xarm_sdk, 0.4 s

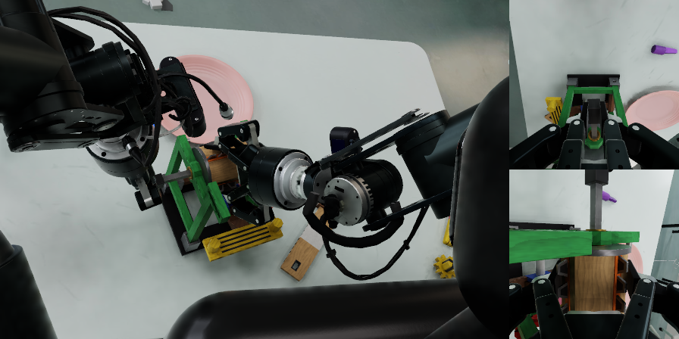R 354 11 159, 51 38 -77, 76 22 61, 63. L 328 113 170, 7 -29 -95, 97 25 0, 16. Camera 3 203 857, 42 -30 -85, -15 -95 27
right.set_servo_cartesian([354.3, 10.5, 158.8, 141.5, -10.4, 113.9])
right.set_gripper_position(609)
left.set_servo_cartesian([328.4, 113.3, 170.3, -179.9, 17.3, 104.7])
left.set_gripper_position(156)

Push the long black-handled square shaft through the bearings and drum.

right.set_servo_cartesian([354.6, 10.6, 159.2, 141.4, -10.4, 113.9])
right.set_gripper_position(511)
left.set_servo_cartesian([329.2, 105.9, 171.0, -179.8, 18.1, 104.5])
left.set_gripper_position(0)
